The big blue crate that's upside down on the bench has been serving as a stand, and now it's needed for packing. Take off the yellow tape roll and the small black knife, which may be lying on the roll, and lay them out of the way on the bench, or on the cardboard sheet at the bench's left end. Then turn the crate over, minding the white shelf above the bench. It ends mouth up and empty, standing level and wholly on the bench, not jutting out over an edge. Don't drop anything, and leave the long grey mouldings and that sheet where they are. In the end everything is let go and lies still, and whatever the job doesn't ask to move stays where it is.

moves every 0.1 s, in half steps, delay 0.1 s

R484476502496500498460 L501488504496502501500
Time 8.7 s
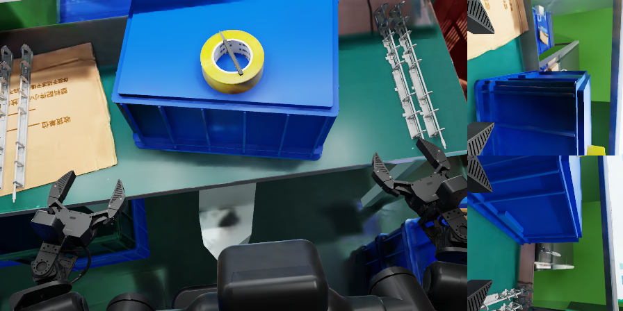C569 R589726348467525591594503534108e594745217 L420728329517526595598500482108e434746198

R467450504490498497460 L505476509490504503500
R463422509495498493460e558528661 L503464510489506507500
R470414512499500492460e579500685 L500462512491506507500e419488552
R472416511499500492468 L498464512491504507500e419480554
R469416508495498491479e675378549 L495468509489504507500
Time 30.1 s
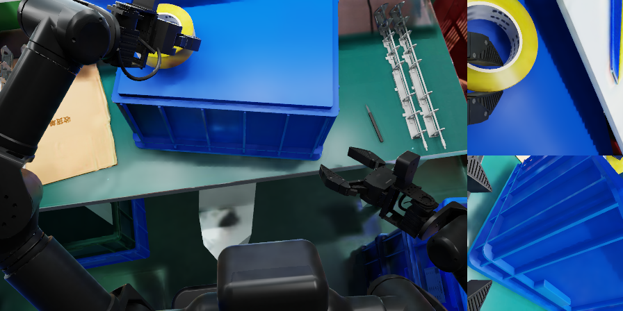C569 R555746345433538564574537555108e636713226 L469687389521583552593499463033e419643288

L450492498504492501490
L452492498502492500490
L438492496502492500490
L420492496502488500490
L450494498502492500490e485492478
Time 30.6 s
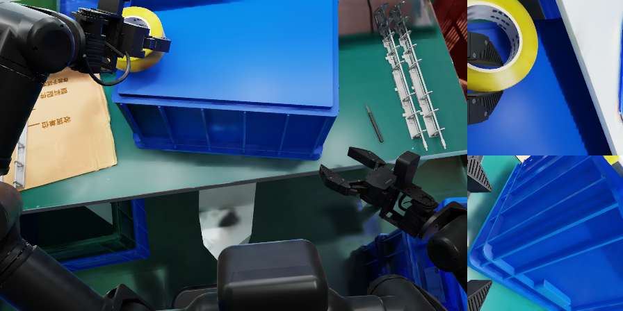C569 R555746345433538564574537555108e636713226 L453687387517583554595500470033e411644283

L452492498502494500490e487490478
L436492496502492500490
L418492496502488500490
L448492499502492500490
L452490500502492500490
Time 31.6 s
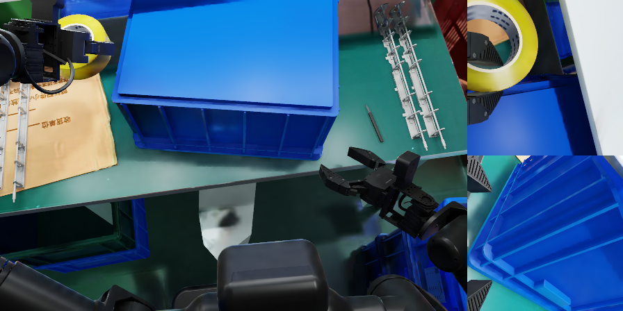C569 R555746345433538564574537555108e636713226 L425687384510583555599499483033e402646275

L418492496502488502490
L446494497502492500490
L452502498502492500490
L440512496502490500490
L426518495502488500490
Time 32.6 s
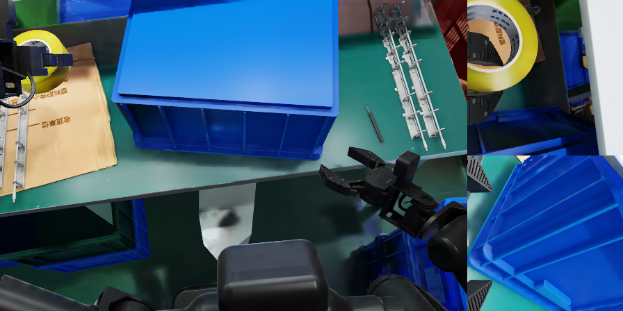C569 R555746345433538564574537555108e636713226 L399698382502583556600500497033e395651268

L484536500502496500490
L487552504504496501490
L486572498500494500490
L490546499
L494544501
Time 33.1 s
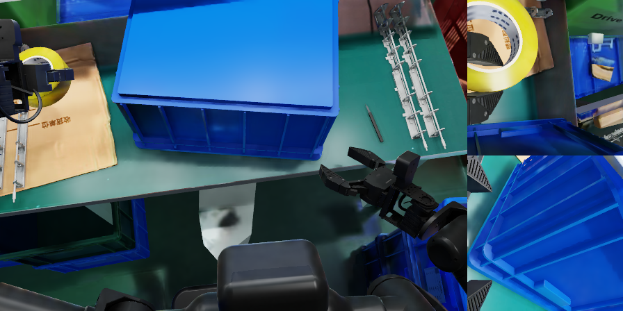C569 R555746345433538564574537555108e636713226 L395711381500583556600499501033e390658265

L487554504502496502490
L486572498500494502490
L492546499
L492544501502498500490
L487554504502496500490
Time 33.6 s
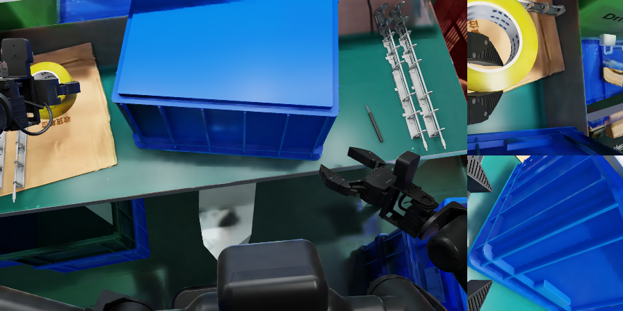C569 R555746345433538564574537555108e636713226 L393725381498582557600500504033e387664264

L484572498500494500490
L488546498
L490544501
L489554505502496502490
L486572498500494500490
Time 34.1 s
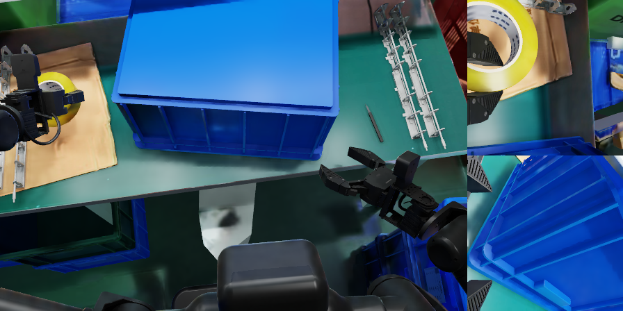C569 R555746345433538564574537555108e636713226 L391739382496582557600500507033e386669263

L490548497
L492542501
L493540505502498502490
L492546499
L492536501
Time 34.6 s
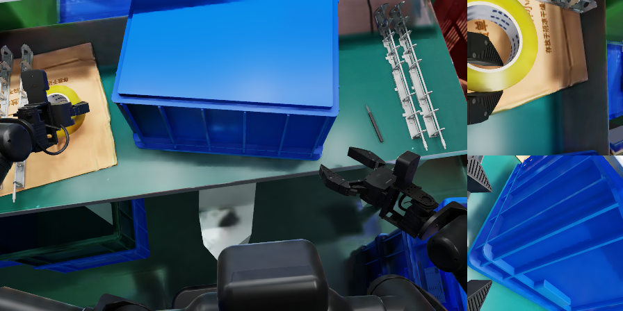C569 R555746345433538564574537555108e636713226 L389753381495582557600499510033e385674264

L496518503
L496512503
L497512506
L496514503
L496512503
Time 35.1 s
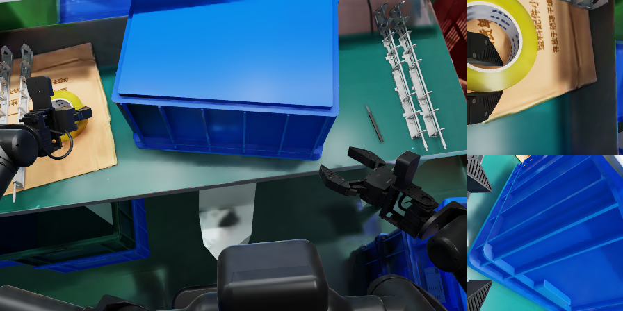C569 R555746345433538564574537555108e636713226 L388759381495582556600500510033e385676265

L495508505
L497508506
L497508506
L496506503
L496502503
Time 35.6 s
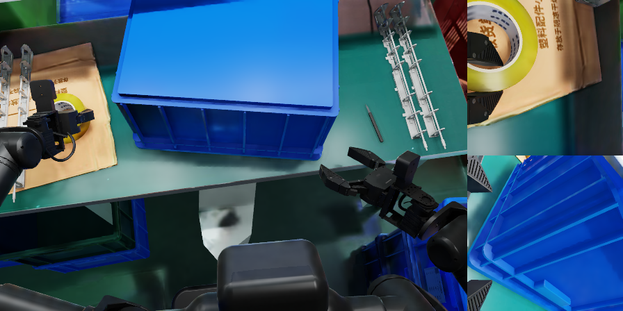C569 R555746345433538564574537555108e636713226 L389762381495582556600500510033e385677265

L496500503
L496498503
L496498503
L496498503
L496498501
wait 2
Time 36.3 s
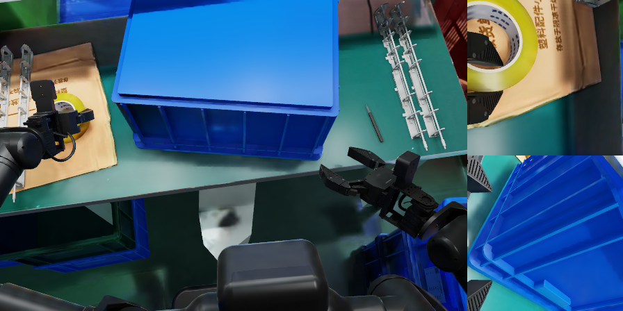C569 R555746345433538564574537555108e636713226 L388763381495582557600500510033e386677266

hold
L498498502500498500540
L498498502500498500540
L500498500500498500540
L504500499500500500540
L506500499500502498539
L502502498498500498528
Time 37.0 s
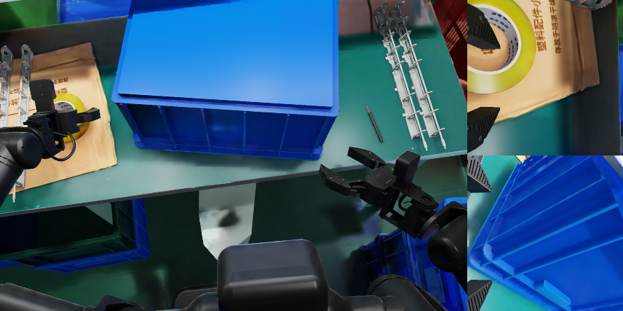C569 R555746345433538564574537555108e636713226 L388762381494582557599500511085e386677266

L500502498498500500516
L502502498500500500505
L504502499
L504502497
L502502496
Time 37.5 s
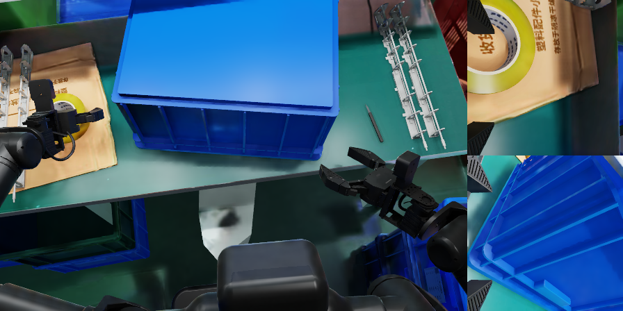C569 R555746345433538564574537555108e636713226 L388762382494582558599500511108e385677265

L502502496
L504466482
L506432469
L523418463507508495500
L538426456511516489500
L548460454514524484500
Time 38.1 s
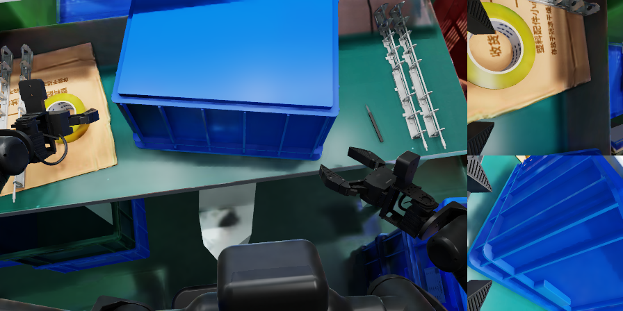C569 R555746345433538564574537555108e636713226 L389750375497581559600498508107e382677255

L555482461516528482500
L558498459516528482500
L557498461517526480500
L555498461517526480500
L553500460516528482500
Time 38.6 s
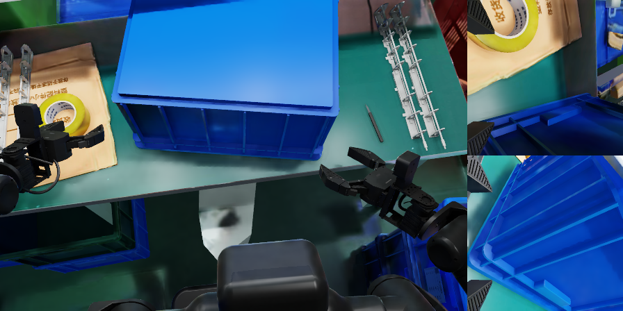C569 R555746345433538564574537555108e636713226 L403746365525568569597483482107e379688238

L553504460516528482500
L553508462514526482500
L552510468514526482500
L549510476514526482500
L526514483507514489500
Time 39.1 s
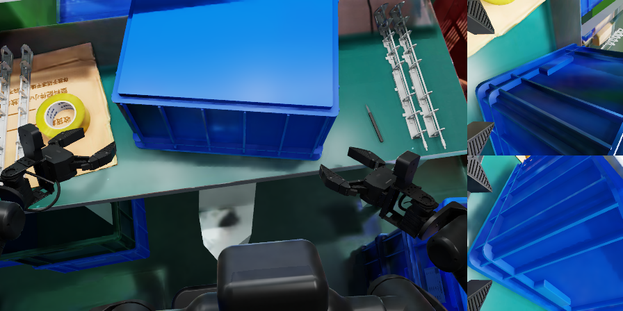C569 R555746345433538564574537555108e636713226 L416744357553550569585474454107e380696230

L522516487505512491500
L530508488509518489500
L528516487507516491500
L515514492503508494500
L513512494501506494500
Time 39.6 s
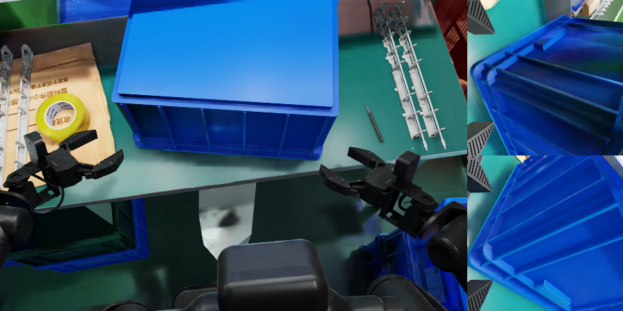C569 R555746345433538564574537555108e636713226 L423745355565539565575472441107e380695232

L515508494503508492500
L515512492503510494500
L513512492501508496500
L513510494501506496500
L515508494503508494500
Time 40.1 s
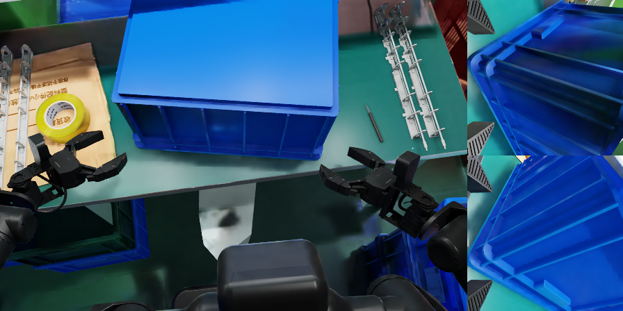C569 R555746345433538564574537555108e636713226 L426746354572533562570471434107e380692237

L513510492503508494500
L505512493
L501512496
L500506498
L502504496
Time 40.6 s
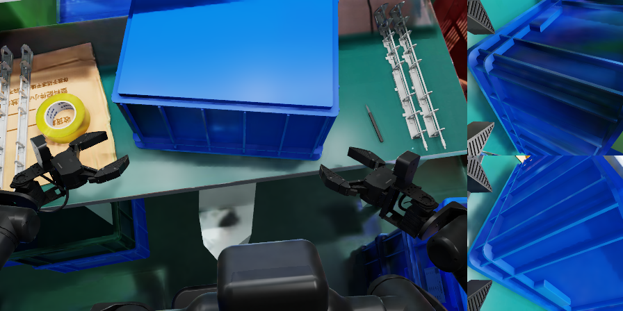C569 R555746345433538564574537555108e636713226 L428746353575529559566471431107e380690241

L501504496
hold
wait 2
R482516518 L524514515
R463528534 L542526532
R464524528 L538530521
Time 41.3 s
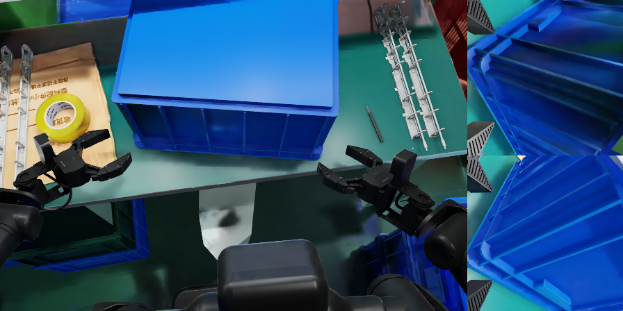C569 R553748348434538565575537555108e636714229 L431747356575528560566471431107e380689245

R469518522 L528532514
R473520523 L526526517
R475518521 L526520517
R480514518 L520516515
R484510514 L517512512
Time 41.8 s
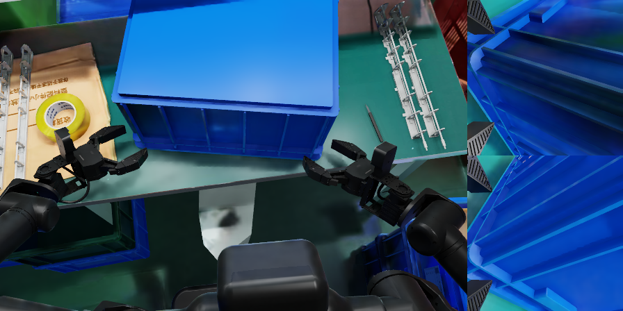C569 R546753354433538564574537555108e636718239 L438753361575529559566470431107e382686257

R491506509 L511510507
R491502505 L510504503
R490502503 L510502501
R486502500e492514503 L514500500
R490500501e494512501 L512500500
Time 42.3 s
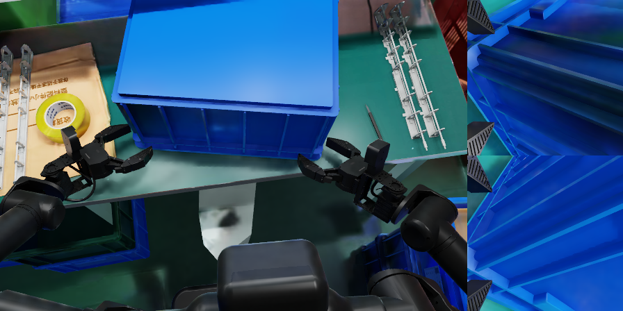C569 R543754355433538564574537555108e636720243 L441754362575530559566470431107e383686259

R490496497 L513500496
R491496495500500502500 L515498496500502500500
R491498495 L513498496
R493498495 L511498495
R493498493 L511498495
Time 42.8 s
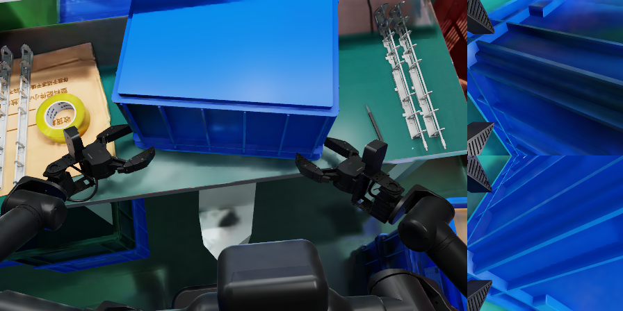C569 R542754356434538565575537555108e635721243 L442754362574530560567470432108e383686259

R493498493 L511498495
R493498493 L511498495
R493498493 L511498495
R493498493 L511498495
R493500495 L511498495
R486494486500494502500 L520494488500508498500
R476488479499492504500 L530490484500510498500
R471464474485492506500 L537468480501510496500
R468440470473492509500 L543446475501512496500
R468420466473490507500 L544424469504512497500
R473410460473488507500 L544414459504512497500
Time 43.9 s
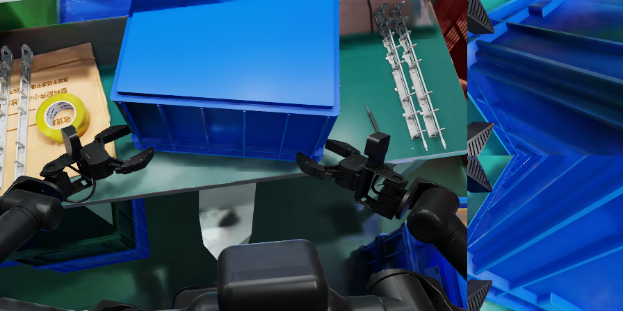C569 R542749353434546559575546548108e637717247 L442750360574531559567469432108e382687253

R477412445473488507500 L546414441503510494500
R484414439473490507500 L556408422503512494500e500580375
R495420447479494503500 L565392420507512491500
R488418438483490508500 L554404424507510495500
R469374397474482513500e511466507 L541404433507506495500
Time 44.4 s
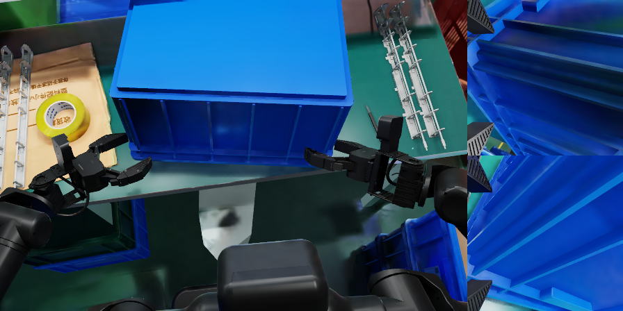C569 R545738347435557549576554537108e641708253 L445736347574532559567468433108e382700228

R473370410491480509500 L549396430507508495500e522536438
R490400452503488504500 L560388421507510495500
R484410452501488506500 L553408430503508494500
R464372419497478512500e510462513 L540410443504504497500
R477386447505480509500 L544414439502506496500
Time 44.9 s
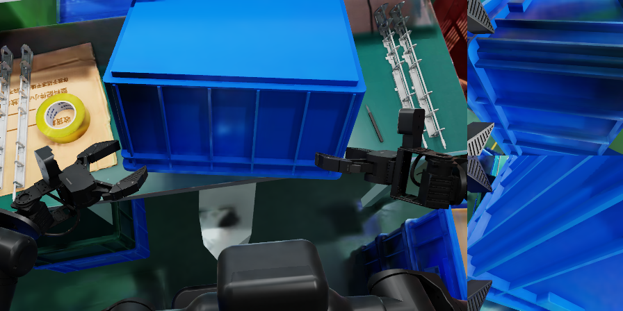C569 R546716334430560540572559536108e643703254 L445717336571530564570471435108e387709213

R497426473502488502500 L573404415497512494500e511508475
R497424479501490504500 L581392416504514497500e508504483
R496428481508492503500e505474509 L572398423508512499500
R468396435507476511500e506464513 L541430451504504499500
R480414451519480506500 L554430438499508494500
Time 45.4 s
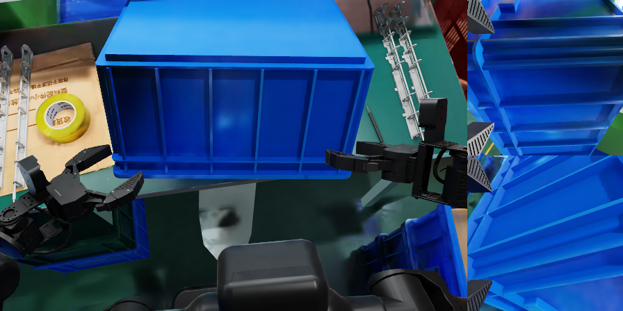C569 R547698329427558538569559543108e645697256 L445703328566532568575472440108e389710209

R499468490514494500500 L591416421499516490500
R494468487514494504500 L575416435508514497500
R482472480514490504500 L607398421507520493500e494484497
R486466480516492504500 L572420443510514499500
R479468461518486504500 L570440444503514494500e494482499
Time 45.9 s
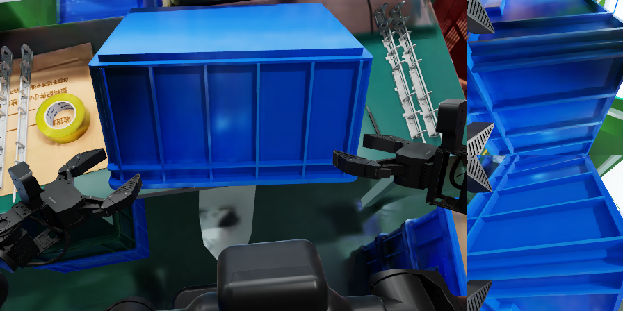C569 R548688328426551544567552552108e645696256 L447694323563533570577470444108e389709208

R490460468522488503500 L568428442505514495500
R493462473524488503500e500508488 L584420430501516492500e490470497
R489462474522486505500e500506488 L570432442504516497500e492470497
R477464463522482505500e500504486 L600420430505522495500e488464498
R486468470513488506500 L567448452504514499500
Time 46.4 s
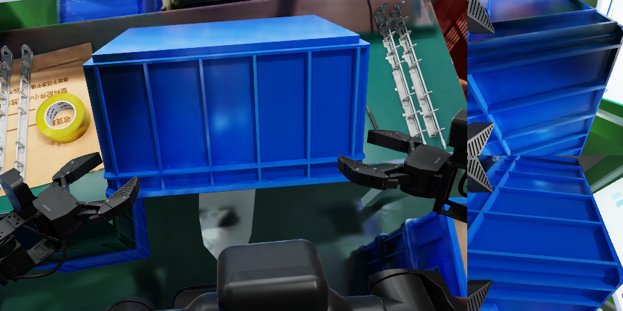C569 R551682328426544551567543560108e644699255 L451684317562531572578469446108e389707207

R453458438521470507500 L536472472498504498500
R466458453517476506500e501496494 L543464465499508496500
R474472464510480503500e505486495 L557462461499514496500e491480509
R484476480506486503500 L561464463499516496500
R480484495504488501500 L567466484497518496500e480464528
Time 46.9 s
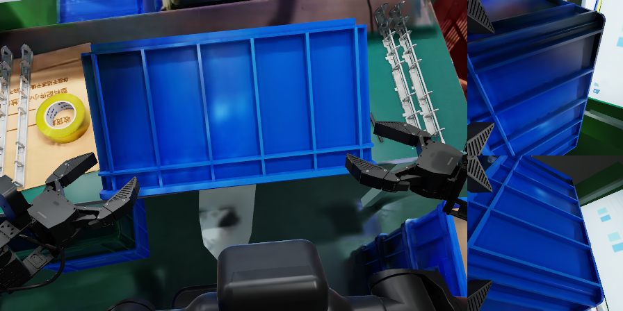C569 R550673326421535551561536571108e644700255 L450676316557531576582471450108e387703208

R478480513504490502500 L558472505499520496500
R483496536506496501500 L575470526497524496500e466444558
R476500531504492502500 L556486531495520495500
R441506523504476502500e503472523 L519498541496510498500
R455512520500482500500 L527506538494512497500
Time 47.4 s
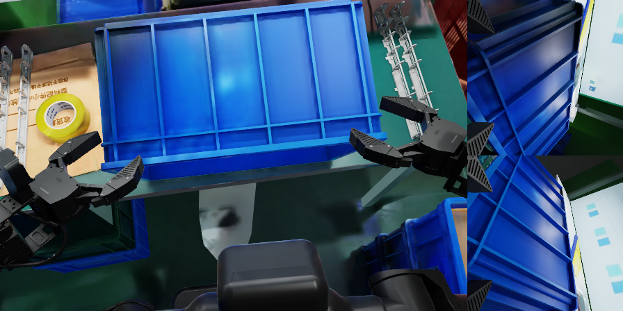C569 R551669339422530555563530572108e644697257 L452671325559530575581471449108e383695215

R470512496498486502500 L539508513495514495500
R471512492498486502500 L538508505495516495500
R470510496498486502500 L537508507494516497500
R470510498496486499500 L537510509494514497500
R471510490496488499500 L536508499494514497500
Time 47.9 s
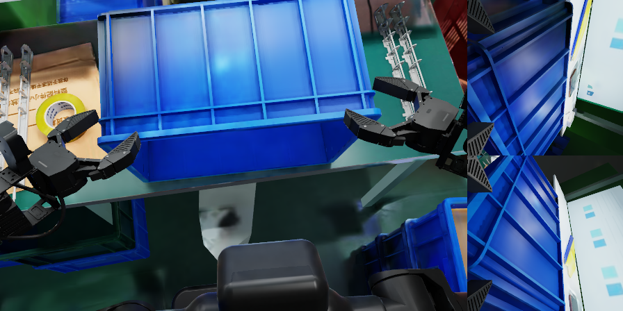C569 R550669348421528555561529574108e645693260 L450670335559530575581470449108e381691222

R472510486496488499500 L537508493494514497500
R474510485496488499500 L535508494496512499500
R474508485496488501500 L535508494496512498500
R474506485496488501500 L535506492496512498500
R486504500 L557506493495518495500e495486524
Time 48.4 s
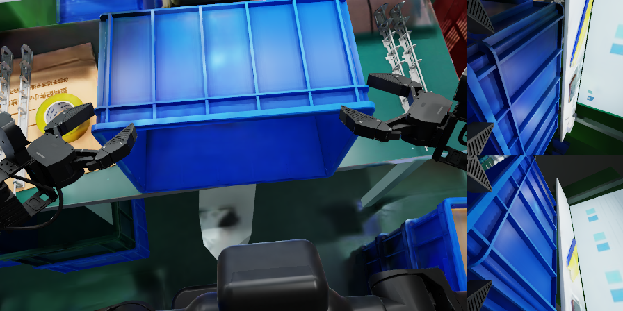C569 R548670350419529552559529575108e645690262 L448671339558531576581471450108e380690224

R482504498 L549504496497516496500
R474504485498490502500 L535502494496512498500
R477504477498490502500 L534502486496512498500
R477504473498490502500 L535504482496512498500
R477502471498490500500 L533502480496512498500
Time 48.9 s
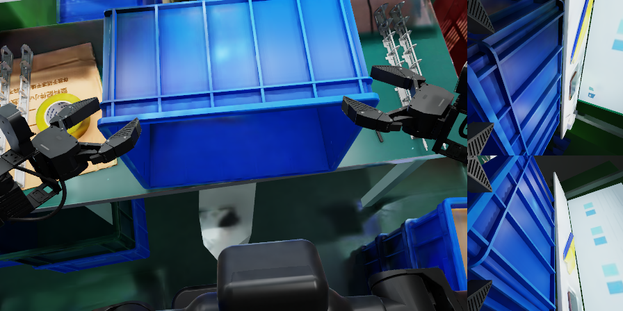C569 R550670354421528554561529574108e645689262 L450671341560531574580470448108e380688227

R477502471498490500500 L531502480496510498500
R477500473498490502500 L531502482498510498500
R500500500500500500500 L500500500500500500500
hold
R498500498 L502500498
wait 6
R512522498500502500500 L491520495500504500500
R524546499500506500500 L479538491
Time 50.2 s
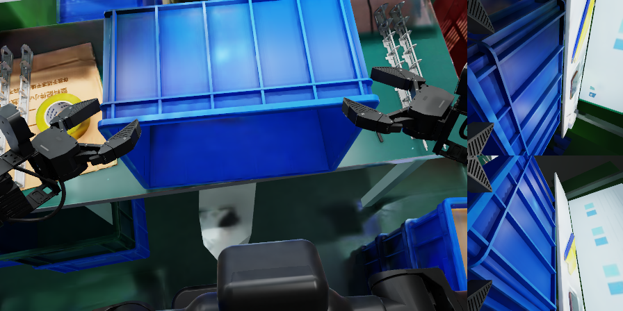C569 R550671353421529554561528574108e645691261 L450672340561531573579470447108e380689226

R521564495 L479564491498500500500
R511566489 L491572489
R505552489 L499556492
R501544492 L503546494
R499542492 L503544494
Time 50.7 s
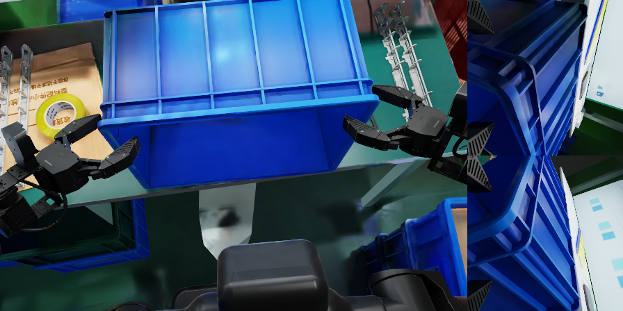C569 R554685351422528556562528573108e643704256 L447684338562531572578469446107e382694219

R499542492 L505544495498502500500
R499534494 L504534497
R501526496 L500526498
R497518496 L504520499
R492512497 L508514499
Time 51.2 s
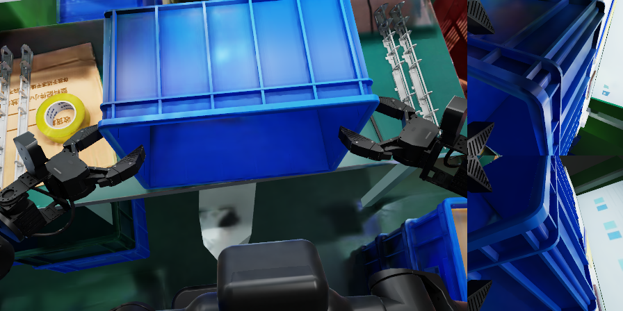C569 R553692349422528556562528573108e640711252 L449692336563531571577469445107e383697215

R492512497 L508514499
R492512497 L508512499
R492510497 L508512499498500500500
R494510497 L510514497
R496508499 L510514497
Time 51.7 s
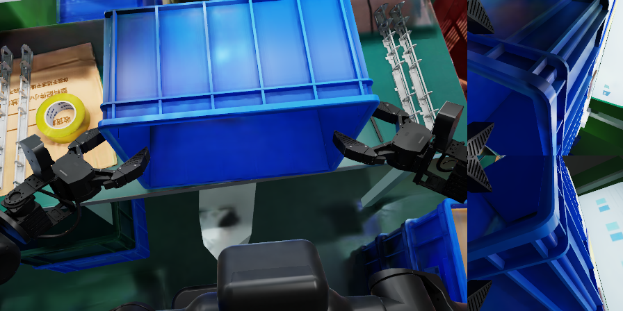C569 R551694348422528556562528573108e640713251 L450693336563530572578469445108e384697215

R496506499 L508514497
R496506498 L509512495
R497506496 L507512495
R497506496 L507512495
R497506496 L507512495
R497506496 L507512495
R497506496 L507512495
R497506496 L507512495
R490500487498494502500 L516506488498506500500
R481496477500492502500 L526502483500510500500
R477474475500492502500 L531480482500510498500
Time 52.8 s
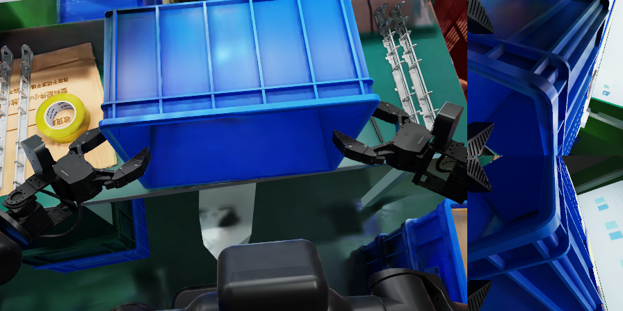C569 R551694348422528557563528572108e640712251 L451694337563530572578470445108e383697215

R474452470498490502500 L535456478498510498500
R473436472500488502500 L535442480500510498500
R473434474502490502500 L541432479501512496500e490480529
R482440484501494504500 L545432480502514498500
R466440465499486506500e510462517 L530450486502510498500
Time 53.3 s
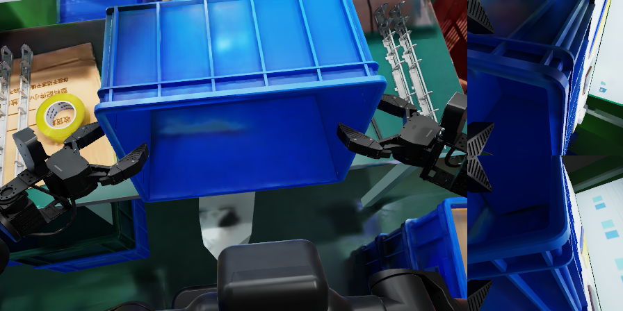C569 R552686348424530558565528571108e642705255 L452684335564531570577469444108e382695218

R464440465501486504500 L521454491502506498500
R469446472499488504500e508462515 L532458486500510498500
R465444475501486504500 L518460498500506498500
R482456500502492502500 L541454493499514496500e491476535
R486462502502494502500 L549454492502516496500e492476533
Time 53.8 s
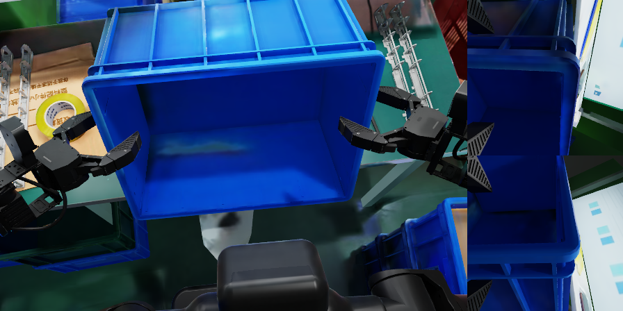C569 R549677347422529555562529573108e644698258 L449677338561532572579469447108e381691222

R488468502 L555456493502516496500e494476533
R490472499 L549458492502514496500
R461456475501488506500e502470512 L521468495502506496500
R469450476501490504500 L526460487502508496500
R464438469501488508500e502464512 L524456487502506498500
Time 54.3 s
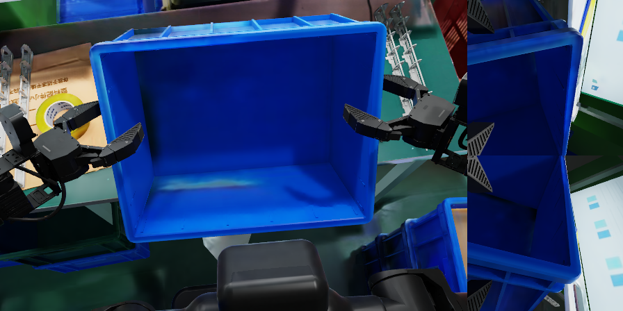C569 R553675352425531558566528570108e645693260 L453671338565531569576468443108e380688227

R444440449501482510500e503472510 L509486489502502500500
R500500500500500500500 L500500500500500500500
R500500500500500500500 L500500500500500500500
R491502491493496507500
R491488493
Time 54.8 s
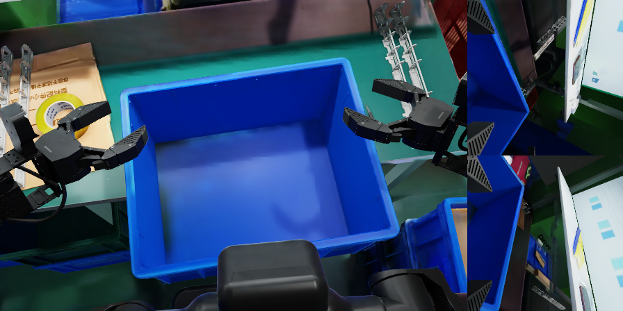C569 R551675349422531554563532571108e645694260 L455669336567531568574468441107e380687228

R503494504
R503494504
R503494504
R503496504
R503496504
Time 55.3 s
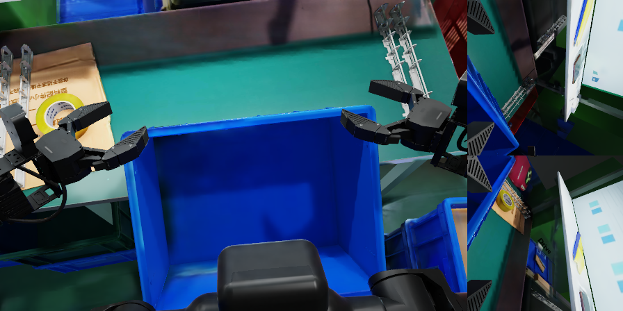C569 R550675349421531554562532572108e645693260 L456669336567531568574467441107e380687228

R503494504
R503494504
R503496504 L527510491501500506460
R503496504 L554520485504498513460
R503494504 L559518481505500511460
R503496504 L559518479505502511460
R504496502 L563520478504500513460
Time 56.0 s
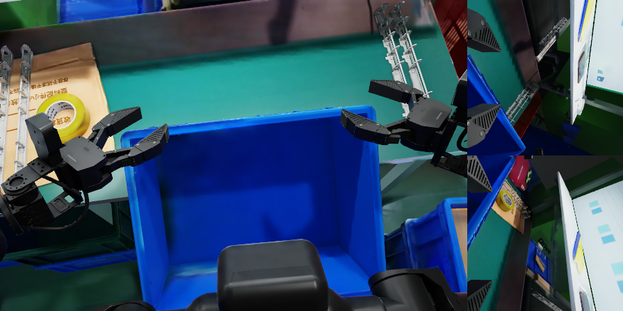C569 R550675349421531554562532572108e645693260 L464673334563533570577474442066e380687229

R504496502 L559518479502502512460
R503496504 L559518479504502513460
R503494504 L563518480504500513466
R505494505 L559520477503502510479
R503496504 L559518479505502511493
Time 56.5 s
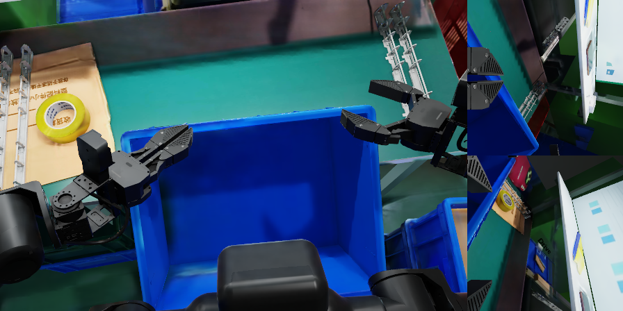C569 R550675349421531554562532572108e645693260 L479678330559538571580485442003e379683234

R503496504 L565522480504500513500
R504496502 L559522479502502512500
R504496502 L556526485502502512500
R503496504 L562532492504500513500
R503496504 L552532488503502508500
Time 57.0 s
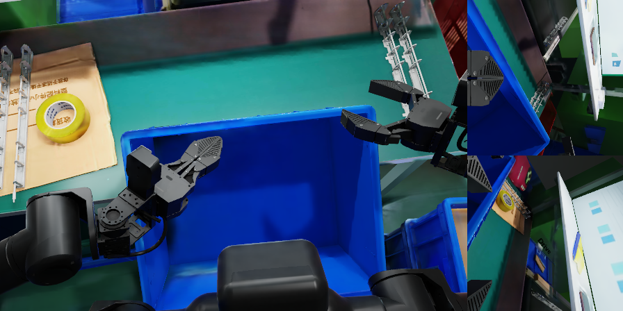C569 R550675349421531553562532572108e645693260 L493683327553541574582496443000e380676245

R503496504 L540540503499502506500
R503496504 L537550523
R503496504 L528542514
R504496502 L520546517
R504496502 L520548533
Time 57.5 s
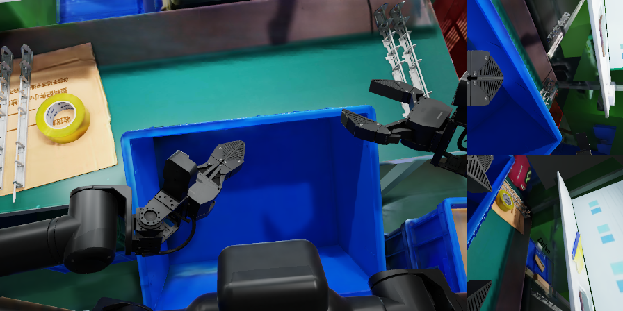C569 R550675349422531554562532572108e645693260 L502692329552542574582500442000e384672258

L515542522
L511536526
L513536538
L510528535
L502508531
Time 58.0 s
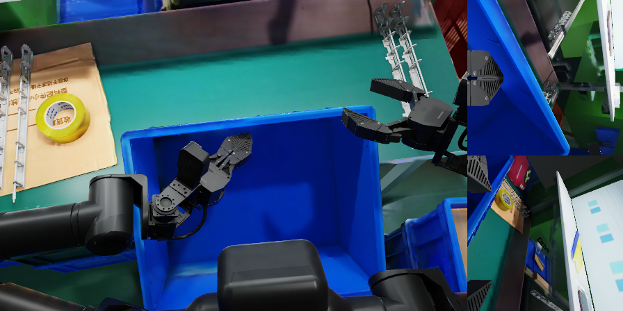C569 R551674349422531554562532572108e645693260 L506701337552542574582500442000e386674266

L496496530500498502500
L496496528
L496496530500496502500
L493494539500492500500
L490496547500492500500
